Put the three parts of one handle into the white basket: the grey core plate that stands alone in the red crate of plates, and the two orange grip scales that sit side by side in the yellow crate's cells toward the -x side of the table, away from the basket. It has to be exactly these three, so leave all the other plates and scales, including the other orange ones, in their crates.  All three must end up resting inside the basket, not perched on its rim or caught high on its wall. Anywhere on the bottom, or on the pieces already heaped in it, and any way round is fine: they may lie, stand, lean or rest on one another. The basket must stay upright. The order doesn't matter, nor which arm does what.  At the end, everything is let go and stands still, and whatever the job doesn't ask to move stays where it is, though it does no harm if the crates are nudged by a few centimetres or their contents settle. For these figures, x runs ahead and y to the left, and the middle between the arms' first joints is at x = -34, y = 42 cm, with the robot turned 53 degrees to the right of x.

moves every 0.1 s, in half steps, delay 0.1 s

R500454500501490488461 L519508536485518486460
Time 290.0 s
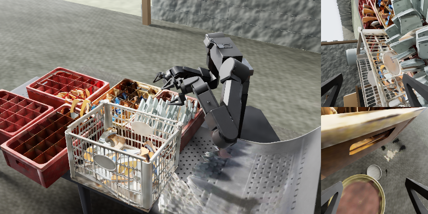C534 R493783721424564493462464585099e587782765 L504726603407536490535593505099e575734541

R500410500500480478460 L535516574471538473460
R473354509505478490476 L539506592466546477460
R475360506505478486500 L539510596467546473471e398330498
R463394464504472480500 L548518585459546470487e394310518
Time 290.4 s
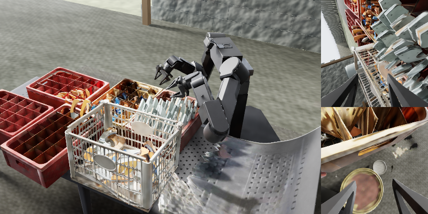C534 R493764717442578476442481579059e566768775 L512729621416553507550583474037e561718543

R456426454521464474500e304266593 L548520579457546470500
R440458412509468473500e330350489 L550522589459550468500
R426484412509476475500 L543518595463548470500e379380607
R429502401503478466500 L538520584463544472500
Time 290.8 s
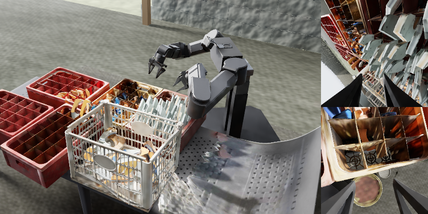C534 R484753704464589472421487560059e531735785 L523733638435574514551558436034e539690556

R427498388501476468500e385436404 L535526578465542472500
R431514421504486480500 L534544568467540471500e424438623
R441540448503498488500 L531552555466538475500e438442624
R469572467503500490500e475494465 L509550533473526485500
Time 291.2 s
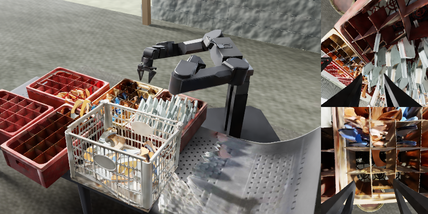C534 R473754686483593468412500547059e515727772 L531741652455589512536530411034e523677577

R482576476503502494500e484492478 L502552524483514486500
R492544495506502497500 L495536508493502491500e487502527
R490508499 L498516502e497488514
R492496495 L494500497
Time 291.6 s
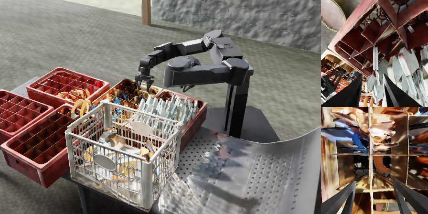C534 R473765683486594470412502547059e513727769 L532747655461592509531522407034e518676587

R490494495
R490494495
R492494495
R494496495
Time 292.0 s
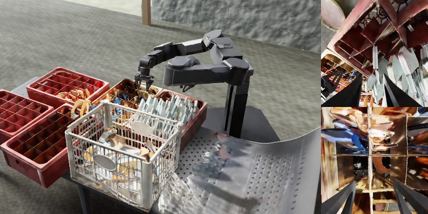C534 R472765683486594470412502547059e513727769 L532747655461592509531522408034e518675588

hold
hold
hold
hold
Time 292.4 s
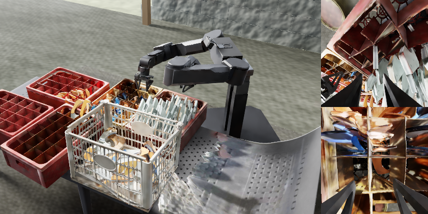C534 R471765682485594470412502547059e512726768 L532747655461592508531522408034e517675588

L496512496
L493526491
Re493468505 L482550494e492522503
Re491458507 L478566498e487530509
R501500510 L485542492
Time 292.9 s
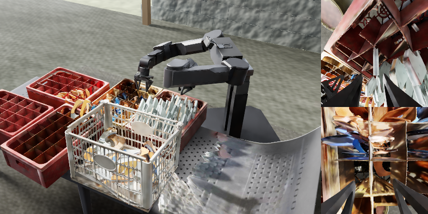C534 R471764680485594469411501546059e512725768 L528755655460591509530522407034e516678589

R497526508496504496500 L492536499
R496544498494504495500 L492534501
R498544500499504494500e496488498 L494530501e493510509
R496534496e491478493 L496516500e497492512
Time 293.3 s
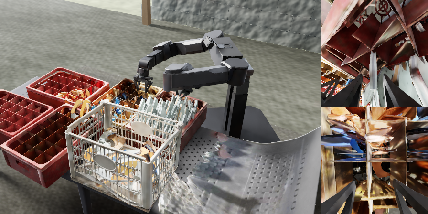C534 R470769681486593467412504548059e511724768 L526762655462592508532522408034e515682589

R497526494 L494504499
R493522493 L494502501
R497522492 L496504502
R501522488 L498506502
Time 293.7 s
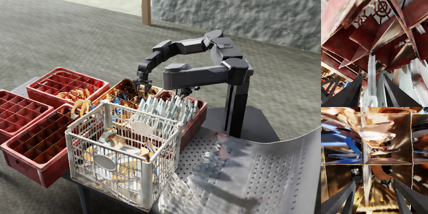C534 R469772681485594468413503549059e511723767 L526762655461592508531521407034e515681590

R501522486 L498506502
R503526486e491490489 L500506502e497494508
R503526488e491490489 L500508502e497494510
R505520492
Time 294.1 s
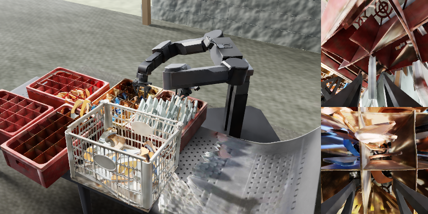C534 R469777680486594469413503549059e510724766 L526763655462592508532521407034e515681591

R501506488
R503504490
R503502490
R503502490
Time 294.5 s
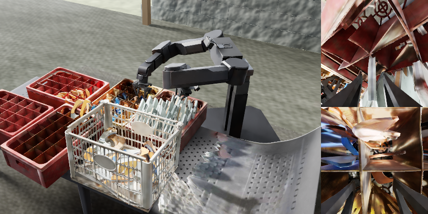C534 R469777680486594469413503549059e510724765 L525763655462592508531521407034e514681591

R503502490
R503504490
R501500494
R498496496
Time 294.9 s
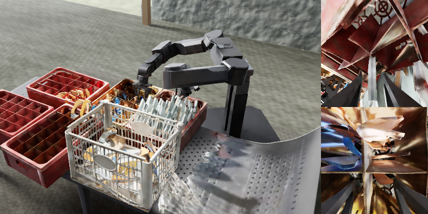C534 R470778679486594468413504548059e510723765 L525763655461592508531521407034e514680591

hold
hold
hold
hold
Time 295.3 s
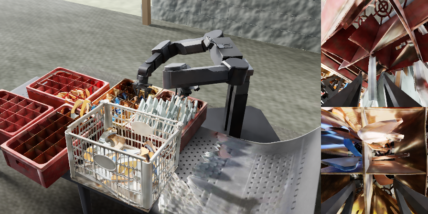C534 R470777679486594468413504548059e509723765 L525763655461592508531521407034e514680591

hold
R498514498 L500500500500500500466
R498526496500500502500 L500500500500500500466
R500532498500500504500 L500500500500500500482
R504532500 L502500500500500500490
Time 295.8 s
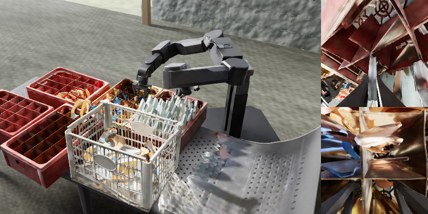C534 R468779677483593466413502549059e509723764 L525763655461592508531521407011e514680591

R508530503 L502500500500500500490
R504524500 L502500500500500500490
R502522498498498496500
R502526496499496494500
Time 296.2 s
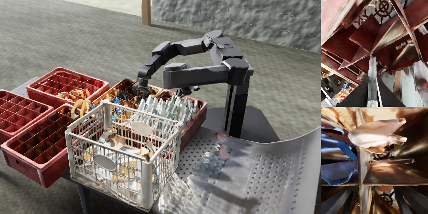C534 R468782677484593466412502548059e509725763 L525763655461592508531522408011e514680591

R502524502
R502518500497498492500
R506518497495496489500
R500516502499500494500
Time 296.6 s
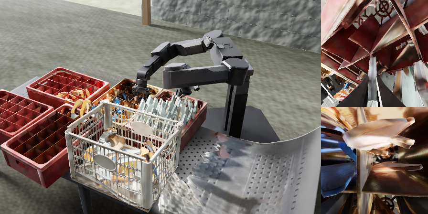C534 R468784676489593464411507546059e509725762 L525763655461592508531522408011e514680591

R504512502
R506510501
R506510501
R506508501
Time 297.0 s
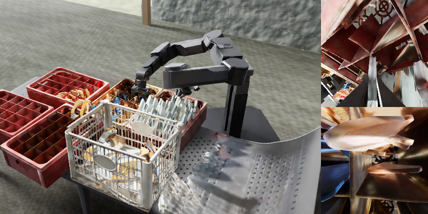C534 R468785677490593464411508546059e509726762 L525763655461592508531522408011e514680591

R504506500
hold
hold
R500504498498500498500 L500486502
R498508498497498494500 L500472504
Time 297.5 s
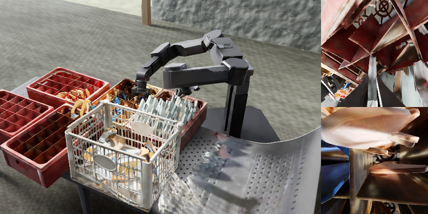C534 R468785676491593463411509545059e509726762 L525763655461592508532521408011e515679592

R496508500 L497460506
R492508503 L495458506
R496504502500500498500 L496434504
R498504500498500496500 L500412504
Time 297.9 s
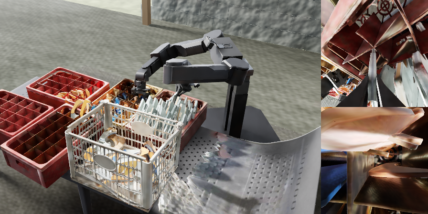C534 R468786676494592462411513544059e509727761 L526755655463593507533520408011e518670592

R504504496498500496500 L494398503501502506490
R511504493498500496500 L494398501
R513504491 L492398501
R515502493 L490394503504496504490e561436472
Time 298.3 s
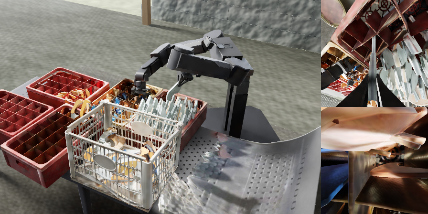C534 R469786676496592461412515544060e509727761 L527736655463593506530519407011e529653589

R515502495500496498500 L488380503509486507490e576434463
R513498495502496496500 L486368503517476510490
R512492497502496496500 L481358488517472512490
R510488497502496496500 L476362480517472512490
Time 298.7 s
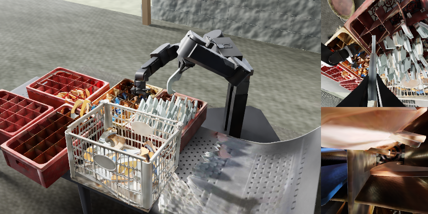C534 R469786676497592462412516545060e509727761 L527712654460591506542525412011e544641581

R510482497506496497500 L449392443519466510490
R510478499508496497500 L427418406521464510490
R512482499509496495500 L412456377522462506490e541568391
R510484499509494495500 L406476372520464506490e526580402
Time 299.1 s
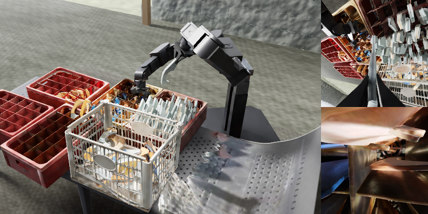C534 R470784678502594467413518547061e508726761 L515694637451587506557537427011e559642567

R508488499510494497500 L410494377520466502490
R502492500510496499500 L410488375520466504490
R494492503508500503500 L410482373522468504490
R487492507507502507500e488464495 L408484370522466504490
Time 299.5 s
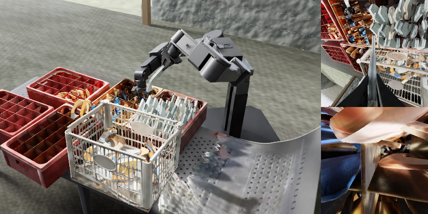C534 R472784678505596472413518546061e507723759 L497693612447585504569546444011e563656553

R485488507509500513500e488460497 L408486368522466504490
R483482510509500515500 L409486366522466504490
R489460505502500518500 L409486366522466504490
R495444508500502520500 L411486365522466504490
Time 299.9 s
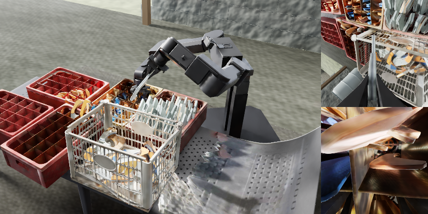C534 R469782678498597476413510548061e506719759 L479691585443582501576553464011e562666547

R497420510494500523500 L412488369524466504490
R496410518490502523500 L416486375524468504490
R498416520488488525500 L417488387522470506490
R502426518487470527500 L414496391522470506490
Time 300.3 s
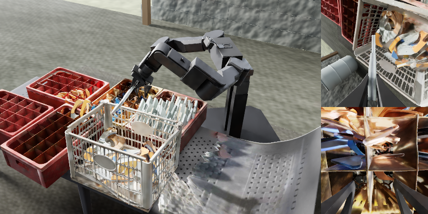C534 R470768678486594469411501545061e507714764 L461688556438579497578561490011e557670548

R496456524499456526500 L428550417517478510490e472500515
R488476525511446531500 L447588430509482513490
R482486524515446532500 L476620459505492515490
R479494528517448530500 L492638477503494514490
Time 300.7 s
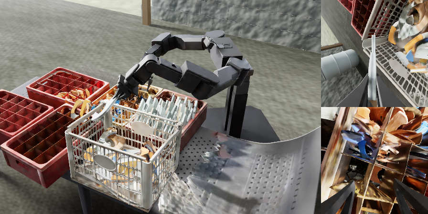C534 R471763679482591463402482504061e509709768 L447700544429570494570571503011e553674549

R477494530515448530500 L503584506501502508490
R477490528515446530500 L504524519
R476492524518448522500 L494478520502506504490
R472494517521450514500e485482472 L496484516502504502490
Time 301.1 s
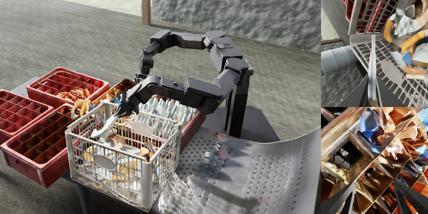C534 R470763683481591464415467460061e507705766 L448712543427569495568573504011e556684544

R467496507523450512500e478490458 L497488510
R472492495519450510500 L497494508
R472490499519450512500 L497494506
R474484497517448512500 L500496504
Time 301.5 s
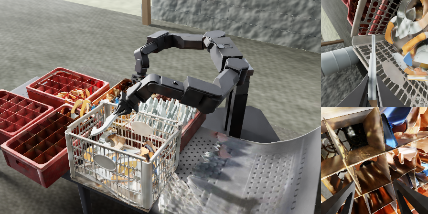C534 R465766686487596475441472424061e504702760 L448711544427568495568573503011e556683544

R486482495509470507500e492454477
R503484494504492504500e497464492
R500494502504498504500
R502496504
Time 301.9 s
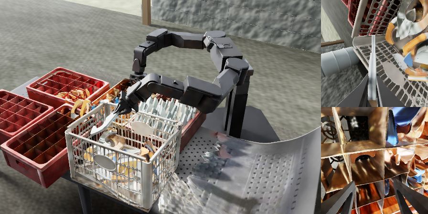C534 R463764685488596476451473417061e503698756 L448711544427568495568573503011e556683544

R500494502
R500494502
R500494502
R498496502
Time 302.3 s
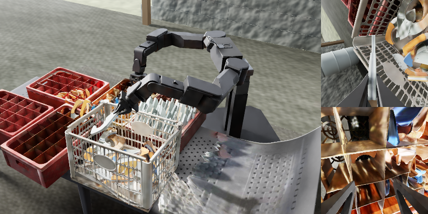C534 R463764685488596477452474417061e503698756 L448711544427568495568573503011e556683544

hold
R498498504
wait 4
R500504500502500502460 L496530502500500502490
R500510500501500506460 L494560501502500504490
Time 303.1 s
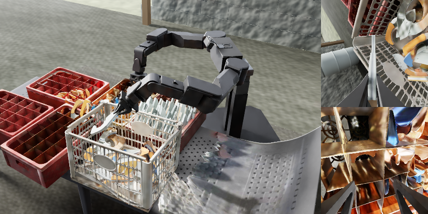C534 R463763685486596478452474416045e503698756 L446710545425566495566575503011e556685544

R502514498502500504473 L500590502500502500490
R508524497504498504494e498494496 L503594492498500500490
R510536497505500507500e499498494 L501584494498498502490
R511538507509498507500 L500586498498498502490
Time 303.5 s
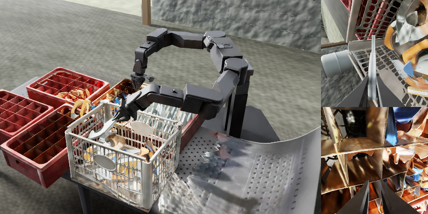C534 R463768685480596481454474415017e502698756 L444725546422563497563578503011e556691543

R506534497503498506500 L502588500
R505544494503500506500 L502584496498500500490
R510556499504500502500 L501574494
R510544497 L507560493498500498490
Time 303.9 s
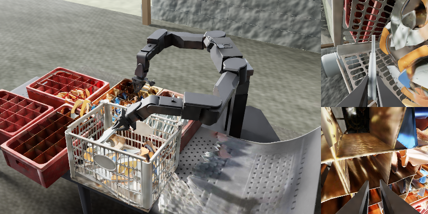C534 R462773685474595483455472415018e502700755 L443738547421561497561580504011e556697542

R505536490e493510485 L507550493
R499536488e494510481 L505544490
R501538492 L507544491
R496526496 L507536491
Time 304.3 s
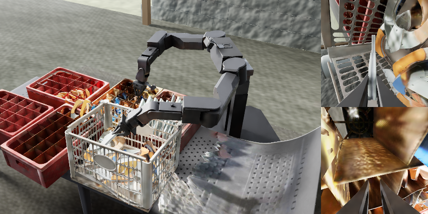C534 R462778684474595482457472414018e501702753 L443745548420560498560580503011e556700542

R498528498 L507530491
R496526496 L505526490
R496528496 L505530490
R498526496 L505528490
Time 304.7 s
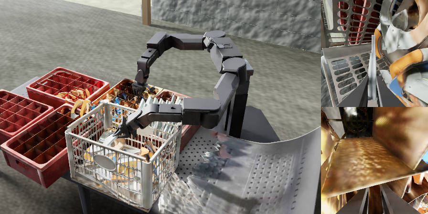C534 R461780683474595483457472414018e501703752 L443747548420560498560580503011e556701542

R496524496 L505522490
R494524495 L505518488
R494522495 L505516490
R500520498 L505516488
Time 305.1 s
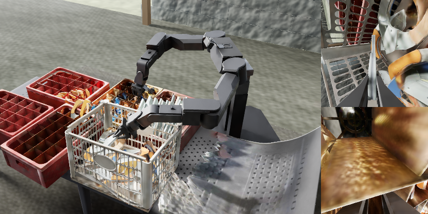C534 R460783683474595483456472414018e501704751 L443748548420560498560580503011e556701542

R502516498 L503512492
R502514498 L503506492
R502512498 L503506494
R502514498 L502506498
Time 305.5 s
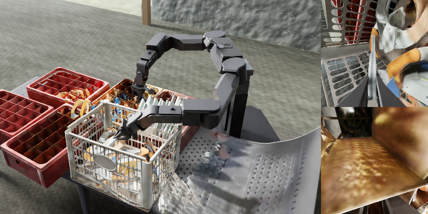C534 R460783683474595483456473414018e501705751 L443749547421561497561579503011e556702542

R502510498 L502506498
R500504498 L502506500
L502504498
L500504500
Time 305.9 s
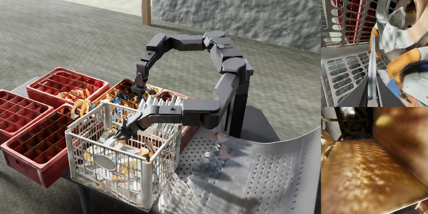C534 R461784683475595483456473414018e500705750 L443749547421561497561579503011e556702542

L500504498
L502504498
L502504498
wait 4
R496502496498500496500 L502506500500500500540
R495504489 L502512500500500500540
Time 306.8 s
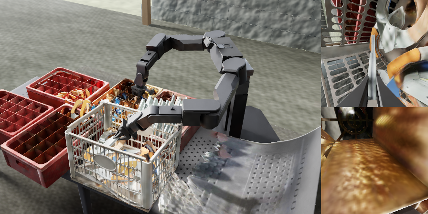C534 R461785682476596482456473414018e500705749 L444750547421561496561579503019e556702542

R497502490495500489500 L506510503501500494540
R505500490490500483500 L508498503501500488530
R502496498488502481500 L516488504504500484517
R506496497486502475500 L517476508504500482507
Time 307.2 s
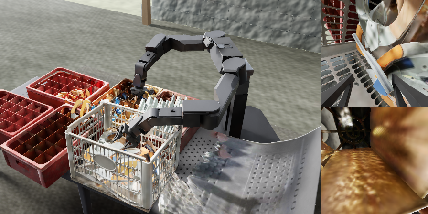C534 R462786680489596476452473416018e500705747 L449758545431572496572569503069e555702542

R508496503498502476500 L521462510503500486500
R505498509510500481500 L523454510503500490500
R505496509515498485500 L513430513508500497500
R503494508517496490500 L503404514514498505500
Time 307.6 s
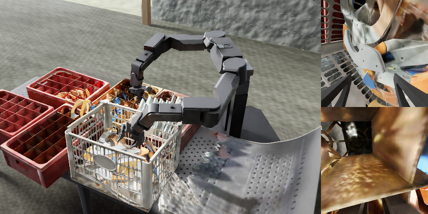C534 R464785680503597478449482416018e499702743 L456756547442581497581558506070e556698542

R503492508517496490500 L493392509513494509500
R505492511517496492500 L495392510513494509500
R505492511517496492500 L495394510513494509500
R507494513517498490500 L495396506513492509500
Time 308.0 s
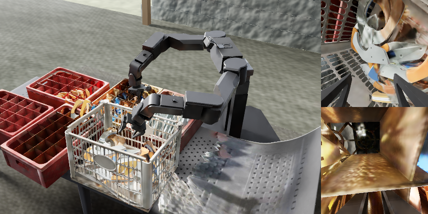C534 R465784682511599489450496413018e497698735 L457741549442582501581557514070e558693542

R507494513517498492500 L496396504513492509500
R499488514517498494500e498464458 L497398506515492510500
R495482514515498495500e500460460 L495402506513494509500
R493484509510500499500 L494426503509496509500
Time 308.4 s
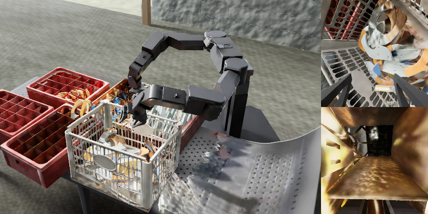C534 R467784685519598501452510413018e497695728 L459727550442582504580555523070e559689542

R497490506506500499500 L493434505509496509500
R499490508507500495500 L497438510507498507500
R495488506508498497500 L493434509507498509500
R492486503506498501500 L493440513507500509500
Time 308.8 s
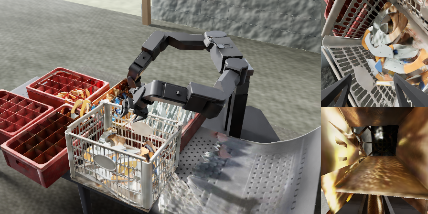C534 R468784686523597506454516413018e497692723 L460720549442581506579555528070e559687542

R493488505504500500500 L493450513505500507500
R493490507504500500500 L493452513505500507500
R494488503504500500500 L493454511505500509500
R494488501504500500500 L493458511505500507500
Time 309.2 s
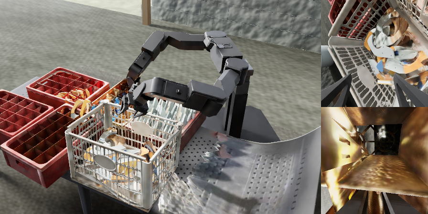C534 R468783686524597508454519413018e497691721 L460716550441581507578555530070e559685542

R494488503 L495458510503500506500
R494490503504500500500 L493458509503500506500
R494488503 L493464511503502506500
R492490501 L493470511503502506500
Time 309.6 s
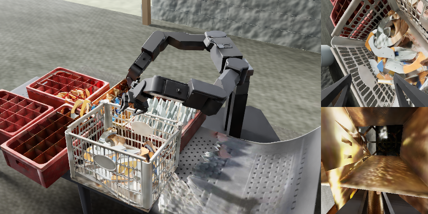C534 R469783687525596511455521413018e497691719 L460713550441581507578554532070e559684542

R494488501 L495472510501502506500
R496492500 L495472510501502506500
L495472510501502506500
L493472511501502506500
